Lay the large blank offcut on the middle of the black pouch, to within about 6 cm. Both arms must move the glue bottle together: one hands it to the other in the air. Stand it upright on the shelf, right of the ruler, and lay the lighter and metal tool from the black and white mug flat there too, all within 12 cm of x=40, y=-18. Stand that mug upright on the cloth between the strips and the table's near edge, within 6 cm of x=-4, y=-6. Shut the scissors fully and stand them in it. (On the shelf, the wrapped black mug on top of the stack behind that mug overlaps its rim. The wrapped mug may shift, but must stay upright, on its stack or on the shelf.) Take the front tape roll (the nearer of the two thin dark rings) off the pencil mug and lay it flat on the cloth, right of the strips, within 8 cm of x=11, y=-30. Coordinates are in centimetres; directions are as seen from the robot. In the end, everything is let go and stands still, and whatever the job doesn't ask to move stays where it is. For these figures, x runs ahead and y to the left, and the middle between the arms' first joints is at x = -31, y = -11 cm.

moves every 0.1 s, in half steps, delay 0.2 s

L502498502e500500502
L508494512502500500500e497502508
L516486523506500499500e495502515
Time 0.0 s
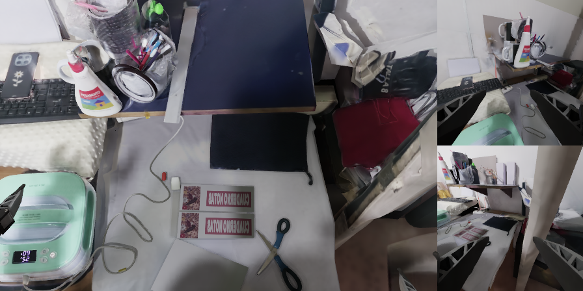C563 R598697286465528589593499537083e566709181 L401668319541529587591497458083e394696204

L527478535510502500500e494502523
L535472543512502500500e490502533
L543464548514502500500e489500539
L550458551514500500500e487498542
L554454554514500498500e486496546
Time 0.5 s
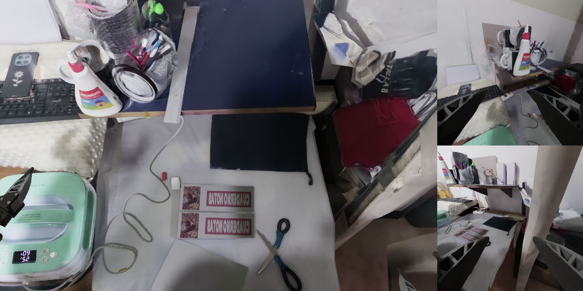C563 R598697286465528589593499537083e566709181 L406663327541523589591500458083e393697210

L558450552514500498500e486494548
L559450549515498496500e487490551
L561450545515496496500e488488549
L560454541511496496500e486482548
L559458534509496497500e486478548
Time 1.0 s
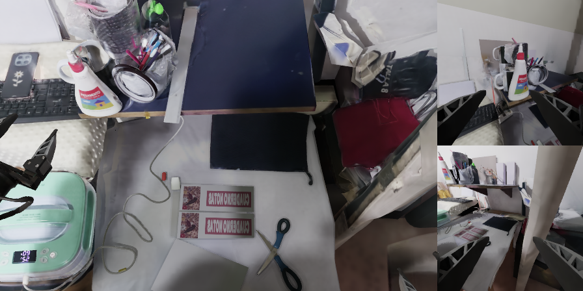C563 R598697286465528589593499537083e566709181 L419651341539510592592503461083e389695222

L552464529507492497500e486476546
L549470524505492497500e487474542
L541476521502490498500e487472538
L533486518500488498500e488472534
L528492513498490500500e491472529
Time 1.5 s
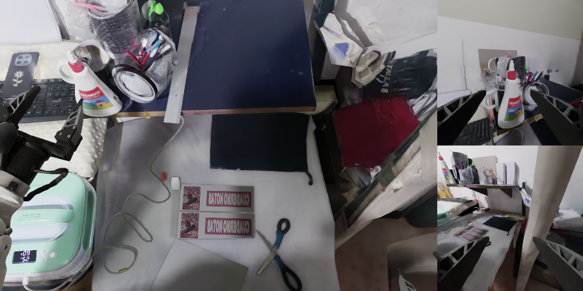C563 R598697286465528589593499537083e566709181 L431642349532503595595501468083e386689233

L521498508496490499500e492474523
L511500506496488499500e493476519
L510504504496490501500e493480515
L506504501498492502500e494482511
L504504501498494502500e497486508
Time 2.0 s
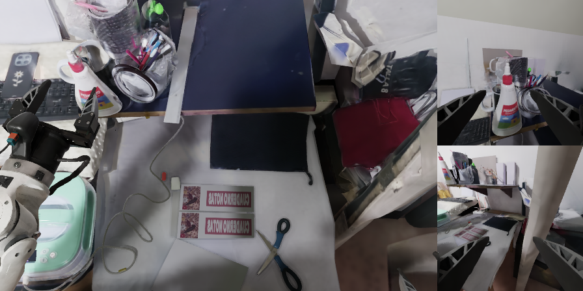C563 R598697286465528589593499537083e566709181 L436641352521505598598499479083e383683239

L502504500e497492506
Le500496502
hold
hold
hold
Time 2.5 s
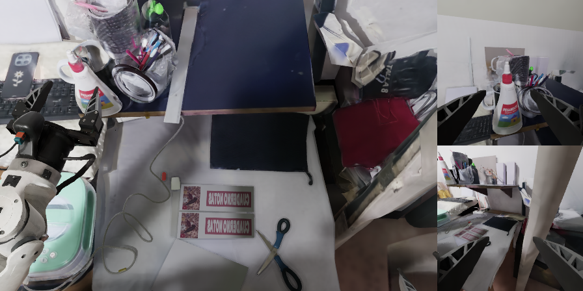C563 R598697286465528589593499537083e566709181 L436641352518507598598500482083e383680241

hold
L501502504
L503502509500498500500
L501500516500494500500
L500500522500494500500
L502500525500496500500
L502500527500494498500
L501500529500494498500
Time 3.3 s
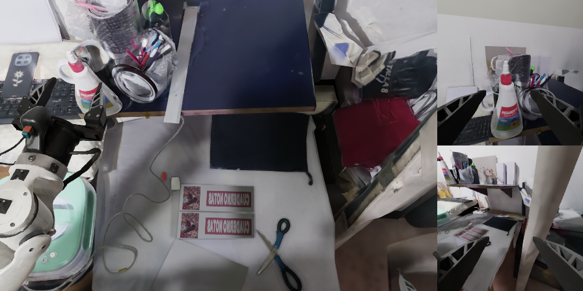C563 R598697286465528589593499537083e566709181 L437642356515507599599500485083e383680245

L501502529500494500500
L500502526500494500500
L502502525500494500500
L501500518
L502500513
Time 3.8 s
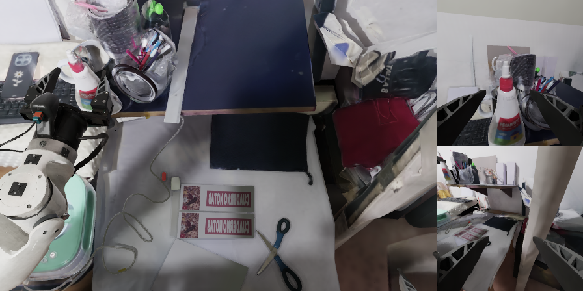C563 R598697286465528589593499537083e566709181 L438642362510507599599500490083e387681252

L499500508500498500460
L499500504500498500460
L500500502500500500460
L500500502500500500460e494494497
L500500500500500500461
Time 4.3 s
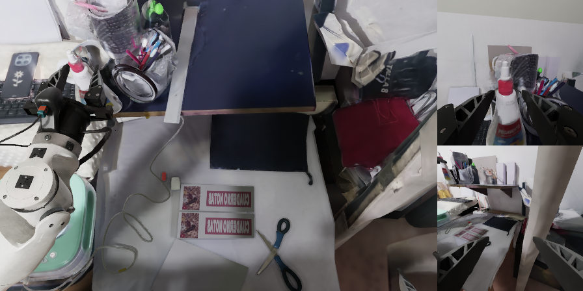C563 R598697286465528589593499537083e566709181 L438642364509507599600499491044e388682255

L500502500500500500465
L500502500500500500465
L500500500500500500465
L498498498
L498496498
L496496489
L493494481
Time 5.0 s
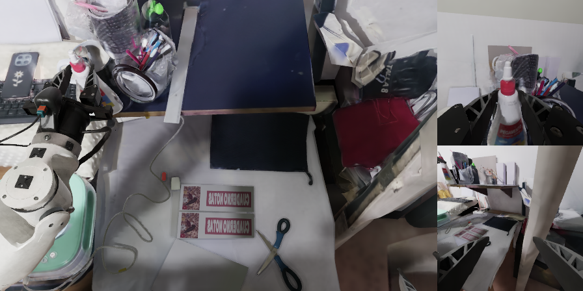C563 R598697286465528589593499537083e566709181 L438642364509507599600499491035e388681254

L492488476
L494482475
L494480473
L495482479
L497466467
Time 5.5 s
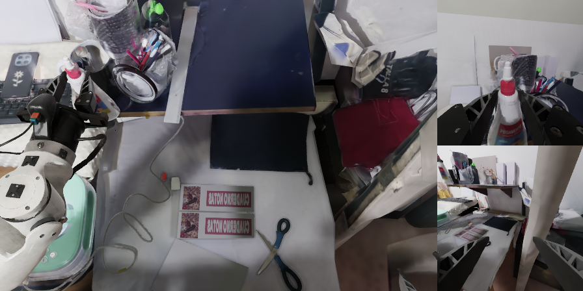C563 R598697286465528589593499537083e566709181 L437641359509508599600499491035e386679251

L498448451
L499444455e484466489
L501456468e486466489
L501476484
L501488494
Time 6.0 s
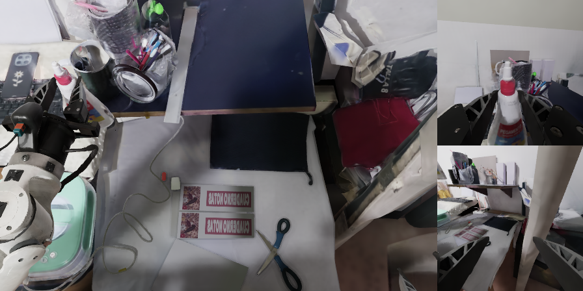C563 R598697286465528589593499537083e566709181 L437634351509508599600499491035e383675249

L498492498
L498492498
L498494498
L498492498
L498494498
L498496500
hold
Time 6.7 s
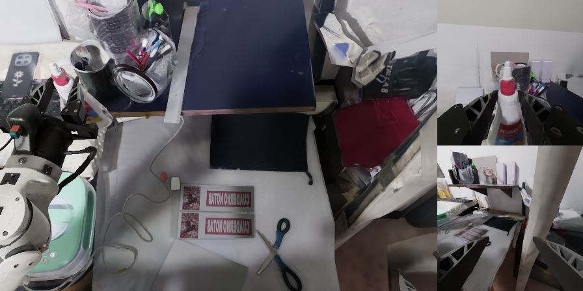C563 R598697286465528589593499537083e566709181 L437632349509508599600500491035e382673248

hold
L508500501500504500490e500500502
L532498503500512500490e501498504
L560498506500524500490e500494510
L585498502502536498490e502492513
L602498497500542498490e502490514
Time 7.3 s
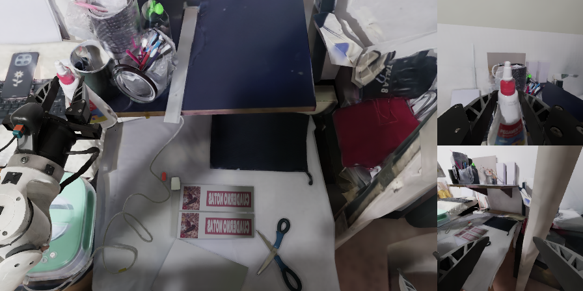C563 R598697286465528589593499537083e566709181 L442631350516507599599500484035e382673249

L611500489500548498490e503486519
L615496477500550498490e503486519
L609500468500550500490e503484519
L602498461500550500490e503484517
L586502458500544502490e504484515
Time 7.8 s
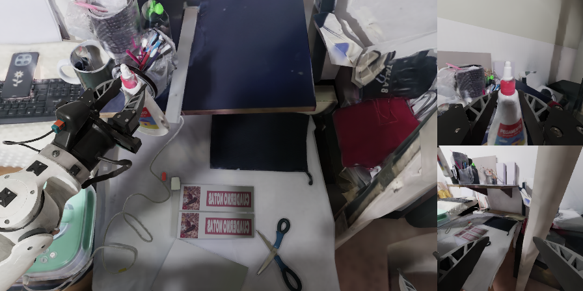C563 R598697286465528589593499537083e566709181 L469631346554506584584499445035e383670252

L568500461500536502490e504486513
L548500468500528500490e502490511
L528500480500516500490e501496506
L511502494e502498502
hold
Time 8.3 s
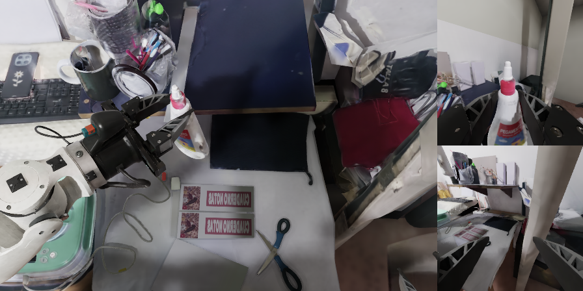C563 R598697286465528589593499537083e566709181 L488631336579507561561500421035e383666255

hold
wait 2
R497496506502500500500e502502502
R490486523508498503500e506506511
R476468547515494507500e512514526
R460452566521490510500e517520541
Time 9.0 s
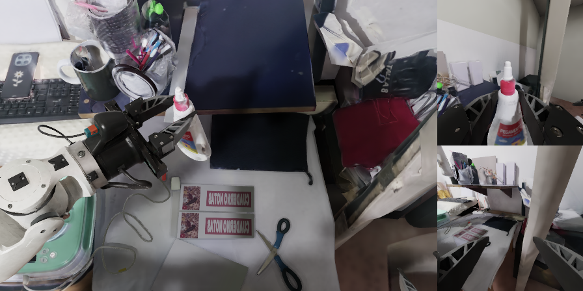C563 R597696287465527590593499537083e567710183 L488631335580507560560500420035e383666255

R448434580526488513500e522524552
R434416590530486515500e525526565
R419400596533482518500e530524576
R405384593533480520500e534522587
R394374585531476519500e537516595
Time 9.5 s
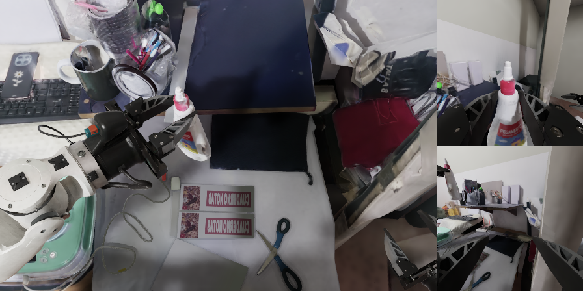C563 R586680305455503589590501545083e572714194 L489631335580507560560500420035e383666255

R380366573529474519500e537508604
R370366559525472518500e537500606
R361372543520470516500e538488608
R355382530512470512500e540478608
R349396515507470507500e539466606
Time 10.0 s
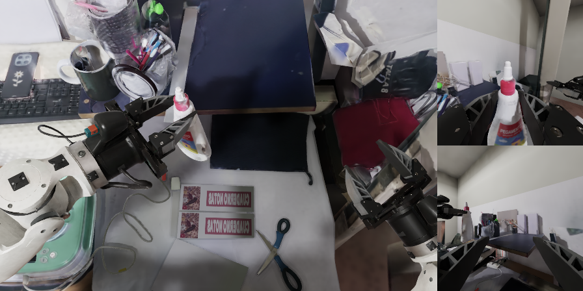C563 R559649325441473576578504562083e581716218 L489631335580507560560500420035e383666255

R347414502502472500500e537456602
R353438495497474495500e537448595
R360460488494478489500e534440585
R370484486489484482500e534436577
R385506485488490478500e531432566
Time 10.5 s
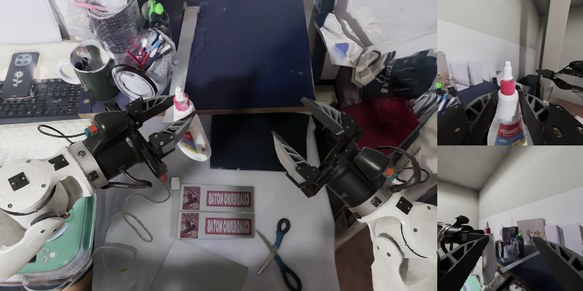C563 R523627328427469561562506578083e590706243 L489631335580507560560500420035e383666255

R403524488488494476500e529432554
R420538491486498473500e527434543
R438546494486502473500e525436535
R456548497488504474500e522440526
R472550499490506476500e519448517
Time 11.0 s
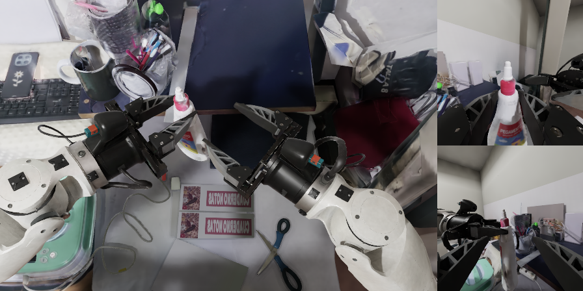C563 R499632327420492560560505580083e598691257 L489631335580507560560500420035e383666255

R484546501492508478500e516456513
R492540501493506483500e513464508
R496528501494504487500e509474506
R500516502497504491500e503484505
R500506500e502494502
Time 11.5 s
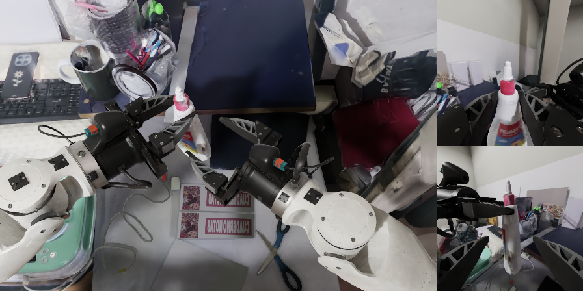C563 R494643327424511564565501576083e602679261 L489631335580507560560500420035e383666255

hold
hold
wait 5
R483502519e484502520
R447508550e456500555
R434514556e449496562
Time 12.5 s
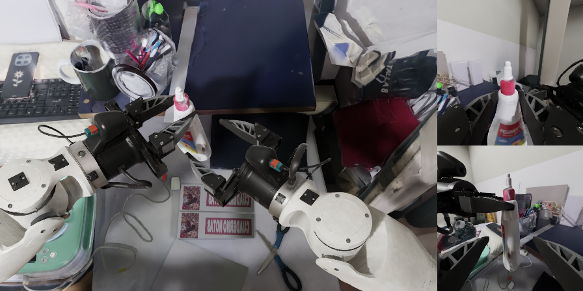C563 R493645328425514565566500575083e602678262 L489631335580507560560500420035e383666256

R460510530e472496534
R490502510
R501498504
hold
hold
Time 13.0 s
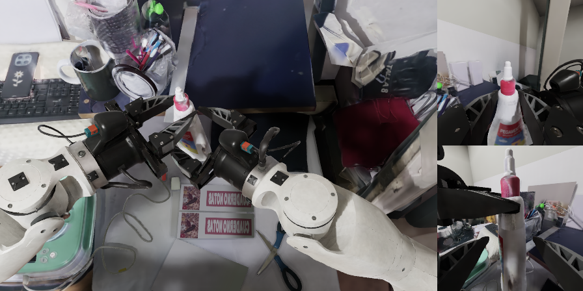C563 R485647335425514565566500575083e595677270 L489631335580507560560500420035e383666256

R500498502500500502460
R500500502500500502460
R500500502500500500460
R500500500500500500460
R500500498500500500460
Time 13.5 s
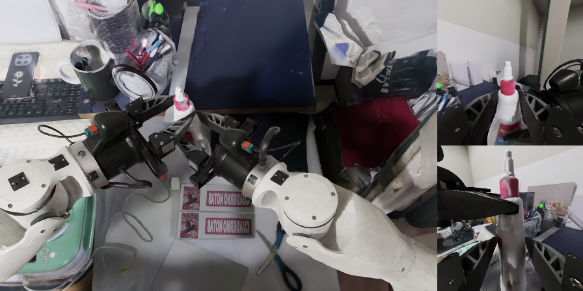C563 R485646336425514565566500575045e595677270 L489631335580507560560500420035e383666256

R500500498500500500461
R500500500500500500461
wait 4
L500500500500500500540
L500500500500500500540
L500500500500500500540
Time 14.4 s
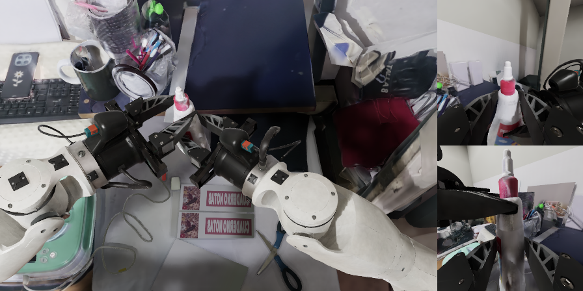C563 R485646336426514565566500575040e595677270 L489631335580507560560500420037e383666256

L500502500500500500522
L500502500500500500507
hold
hold
hold
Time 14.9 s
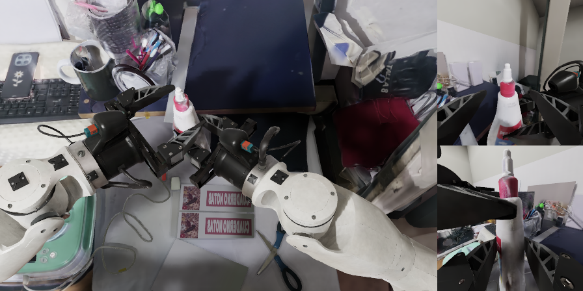C563 R485647336426514565566500575040e595677270 L489631335580507560560500420081e383666256

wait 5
R506498511500502500490e500498500
R523498546500510502490e500498502
R549500596499522504490e497494506
R575506632497532504490e497492508
R600512653497538504490e494490509
R620516662498542502490e494488509
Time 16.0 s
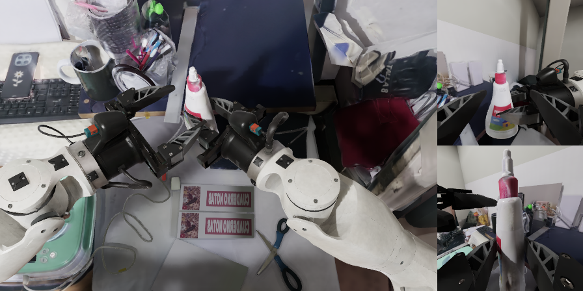C563 R491646348432512573573501568040e595677271 L489631335580507560560500420081e383666255

R637524661498544500490e494488511
R644526646498542498490e494488511
R641530623496538497490e494488509
R630526597498534498490e497490508
R602522570498526498490e497492506
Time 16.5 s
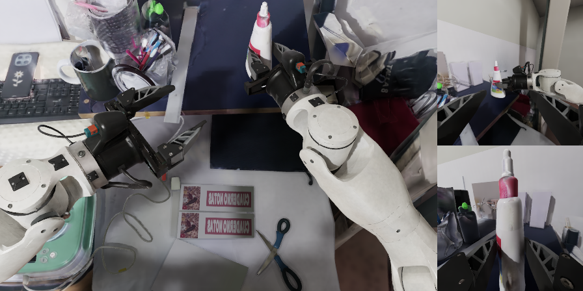C563 R524651386463513592593501537040e594674273 L489631335580507560560500420081e383666255

R560516541498514498490e497494504
R524506516e498498502
R504500503
hold
hold
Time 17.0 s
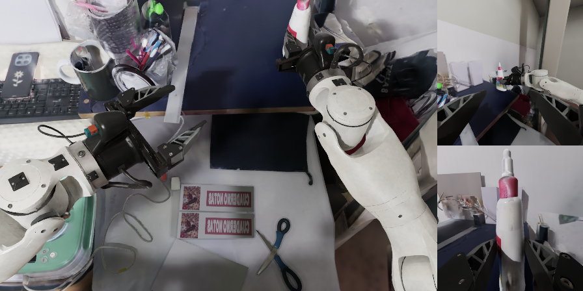C563 R541654399478514596597500523040e593673274 L489631335580507560560500420081e383666255

hold
R500502500
R500504500
R500506500
R500508500
R500508500
R498506500
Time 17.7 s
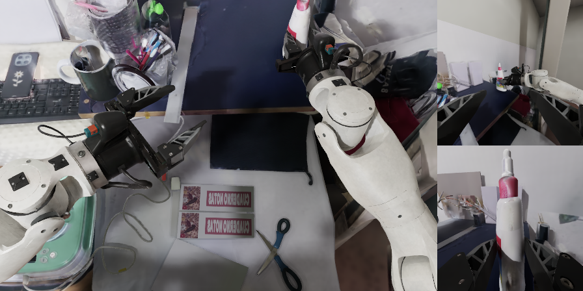C563 R541655399478514596597500523040e593673274 L489631335580507560560500420081e383666255

R498506500
R498506500
R498508500
R500506500
R500506500
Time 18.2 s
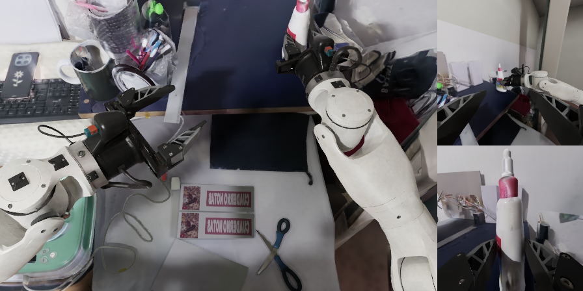C563 R541656399478514596597500523040e593674274 L489631335580507560560500420081e383666255

R500506500
R498506500500500500523
R498504500500500500523
R500502500500500498520
R502504500
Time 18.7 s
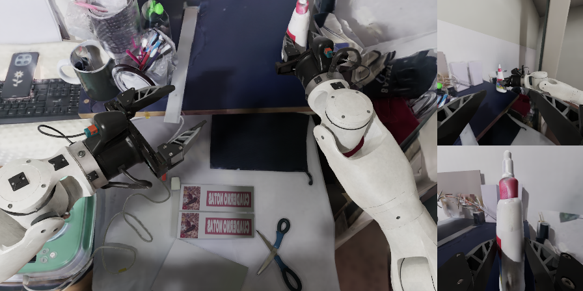C563 R541657399477514596597501523050e593674274 L489631335580507560560500420081e383666255

R500506500
R500506500
hold
hold
hold
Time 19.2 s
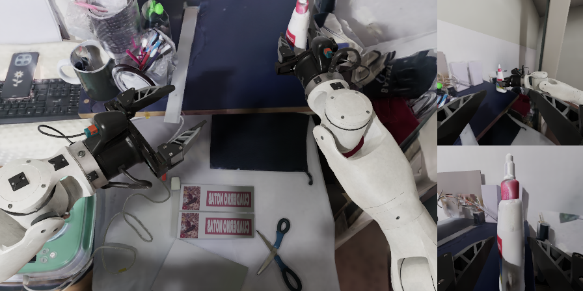C563 R541657399478514597597500523061e594674273 L489631335580507560560500420081e383666255

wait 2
R501500494e505500495
R506502479500494500500e521496481
R509504457500486498500e543492461
R513512437500480498500e559486441
R508518416499474496500e566480424
R505526397497472495500e568472412
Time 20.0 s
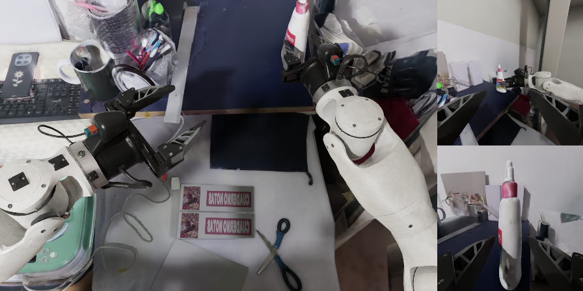C563 R543657393471514595596499529061e599672267 L489631335580507560560500420081e383666255

R497530384495470495500e563466403
R488538378491470494500e553462403
R486538382489472496500e540460409
R484534394490476498500e528462420
R486528416492484499500e519470438
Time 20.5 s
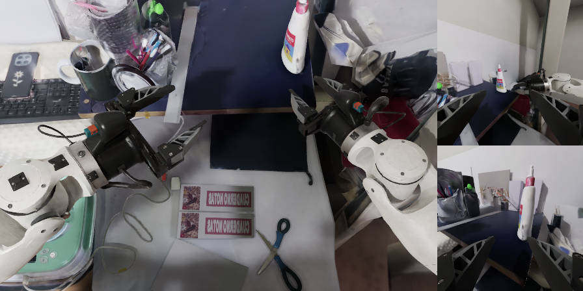C563 R543664366449519584585498553061e614665246 L489631335580507560560500420081e383666255

R489520447494490499500e508482463
R494508477496494499500e502492486
R497504493
R500500500
hold
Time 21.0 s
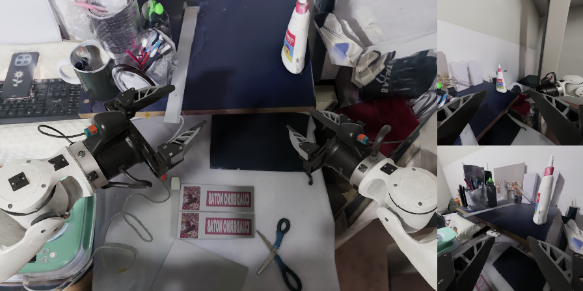C563 R541669351440524576579500562061e618659234 L489631335580507560560500420081e383666255

hold
R494514501e499502504
R478552500494498497500e496510513
R452604494489492492500e493522529
R426648479484486489500e487530540
R407684460480482486500e482536548
R393702435480476484500e477540553
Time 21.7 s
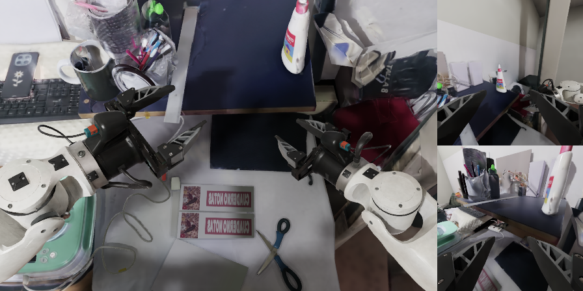C563 R534683350439530573576499565061e617662238 L489631335580507560560500420081e383666255

R384704407483470483500e473542554
R384696381483466481500e469542553
R392676362485464483500e467540549
R408650359488466486500e468534543
R429622366492468488500e472528536
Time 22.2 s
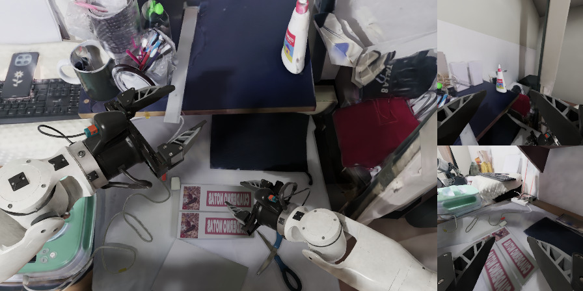C563 R507731329429549551558499581061e610672251 L489631335580507560560500420081e383666255

R449588392493474491500e477522527
R473550434497484495500e485514516
R490520474e495506505
R499506494
hold
